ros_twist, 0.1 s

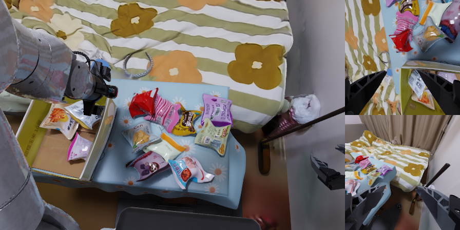R 259 -399 226, 75 34 -57, 42 -91 0, 79. L 396 252 210, 31 -7 -95, -94 13 -31, 78. Camera 91 15 881, 35 3 -94, 9 -100 0

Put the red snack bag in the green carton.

right_twist: {linear: {x: 0.000, y: 0.000, z: 0.000}, angular: {x: 0.00, y: 0.00, z: 0.00}}
right_gripper: {position: 0.079}
left_twist: {linear: {x: 0.099, y: -0.198, z: -0.182}, angular: {x: 0.09, y: -0.01, z: 0.61}}
left_gripper: {position: 0.078}
